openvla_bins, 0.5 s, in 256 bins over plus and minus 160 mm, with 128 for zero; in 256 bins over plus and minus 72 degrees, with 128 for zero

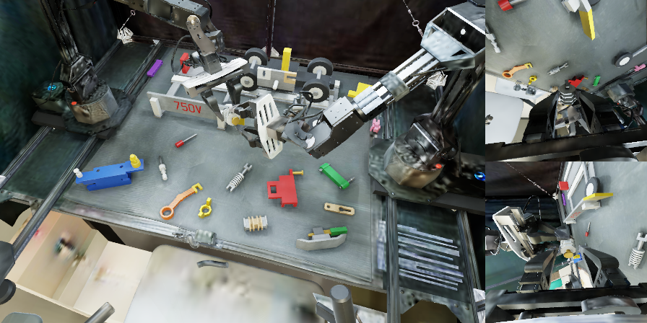R -15 -104 721, -67 -34 66, 23 75 62, 45. L -33 -116 734, 24 76 61, 85 -46 24, 31. Camera 708, -1 -59 -81

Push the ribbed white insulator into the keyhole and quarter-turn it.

129 128 128 128 128 127 193 128 127 128 128 128 128 83
